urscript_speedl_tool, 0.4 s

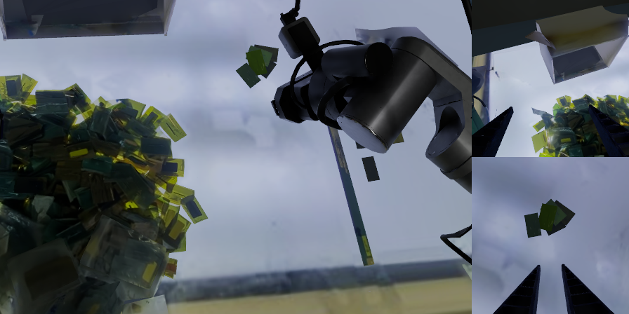R 285 799 368, -15 89 42, 84 -11 53, 30. L -169 620 264, 9 55 83, 99 3 -12, 103. Camera 847, 23 93 30, 97 -24 0

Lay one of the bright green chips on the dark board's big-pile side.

speedl(in_tool([0.064, -0.035, 0.040, 0.01, 0.04, -0.18]), a=5) # right
rq_move(182) # right
speedl(in_tool([0.000, 0.000, 0.000, 0.00, 0.00, 0.00]), a=5) # left
rq_move(0) # left
